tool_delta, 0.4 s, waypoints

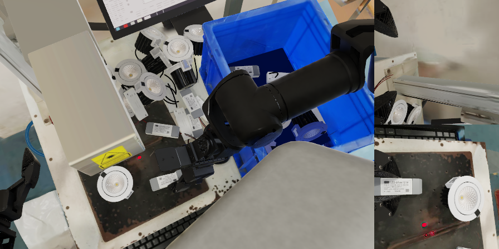R -48 791 111, -47 87 -16, -31 1 95, 28. L -410 666 161, -19 28 94, 98 -2 20, 92. Camera 817, 0 95 31, 100 0 0

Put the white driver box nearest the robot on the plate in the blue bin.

R502530357501504493486
